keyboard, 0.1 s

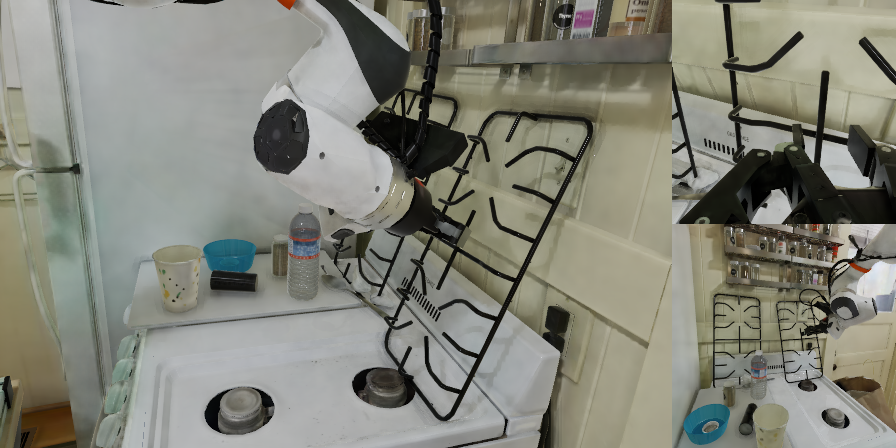R 178 218 637, 66 45 60, 63 9 -77, 39. Camera 460, 2 32 95, 100 -5 0

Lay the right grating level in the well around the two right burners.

> d5 f3 w5 x1
